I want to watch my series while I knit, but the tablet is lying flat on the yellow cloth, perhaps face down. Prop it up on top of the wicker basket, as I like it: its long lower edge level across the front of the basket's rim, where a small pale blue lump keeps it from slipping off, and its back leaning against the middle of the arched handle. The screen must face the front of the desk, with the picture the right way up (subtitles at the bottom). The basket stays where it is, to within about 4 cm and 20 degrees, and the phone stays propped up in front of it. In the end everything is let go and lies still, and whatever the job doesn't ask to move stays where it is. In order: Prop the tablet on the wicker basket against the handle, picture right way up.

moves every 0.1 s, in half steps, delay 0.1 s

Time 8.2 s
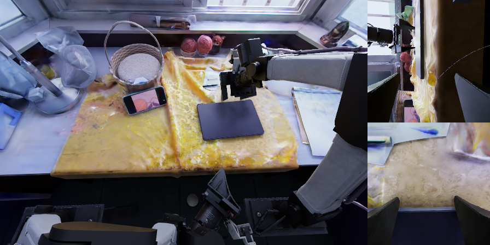C563 R554636348492590543599502514083 L534631267567517573499598478082

R488502401494508499500 L478518518502498511500
R486502399494508499500 L483514513500498508500
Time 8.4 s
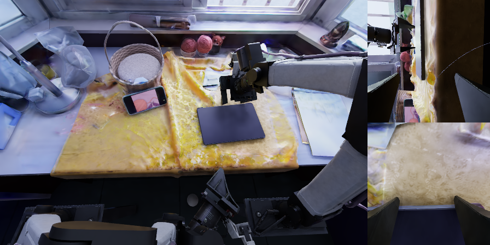C563 R552636342493590543599501513083 L533632268566518573498598478082

R487502397494512499500 L491508506
R488498403496514499500 L496504501
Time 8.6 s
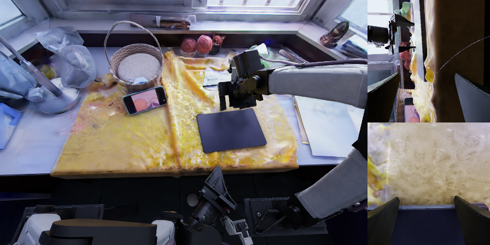C563 R551636335494591542599501513083 L531633269565519574496598479082

R489498408498514500500
R491500406498514500500
